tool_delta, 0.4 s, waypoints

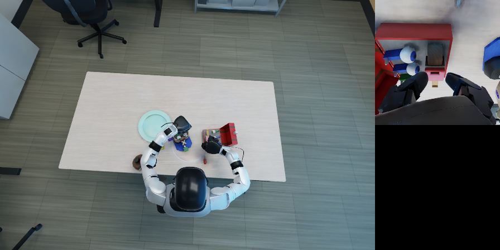R 152 1045 239, -7 78 62, -99 -1 -10, 26, tips -9 65 130, -10 97 129, -47 41 57. L -13 967 291, 1 100 0, 90 -1 44, 23, tips 3 68 122, 2 99 128, 45 46 56. Camera 1132, 1 95 32, 100 -1 0

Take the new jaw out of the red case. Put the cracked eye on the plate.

R501500500500500500523t499496501i499504501 L501501510500500500492t500501500i500500500
